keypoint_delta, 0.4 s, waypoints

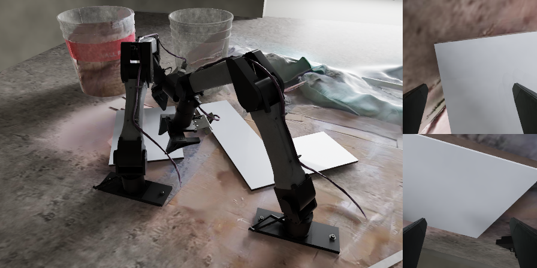R -120 595 804, -28 95 11, 33 20 -92, 87. L -151 600 1082, 47 88 -9, 7 -14 -99, 87. Camera 644, 0 57 82, 100 0 0

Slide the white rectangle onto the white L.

R503524496508506494510499493 L501516496501499499499501499
